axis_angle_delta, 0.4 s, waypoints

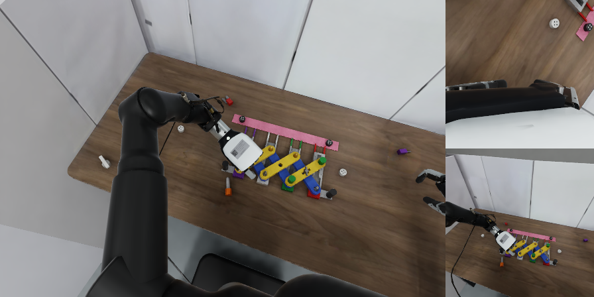R 418 -348 137, 16 31 -94, 79 53 31, 38, tips -47 130 170, -44 183 167, -39 122 101, -55 121 97, -76 122 92. L 383 125 40, 18 -18 -97, -67 -74 2, 44, tips 30 126 178, 28 186 176, 27 120 107, 46 120 106, 67 124 106. Camera 56 99 807, 42 13 -90, 31 -95 0

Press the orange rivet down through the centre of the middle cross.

right position: 0.0 0.0 0.0; rotation: -0.20 0.21 0.96 0.3; gripper: 4.5; thumb: 0.0 0.1 0.0; index: 0.0 -0.1 0.0
left position: -2.5 1.3 4.0; rotation: -0.28 -0.43 0.86 16.1; gripper: 5.1; thumb: 0.0 0.1 0.0; index: 0.0 -0.1 0.0
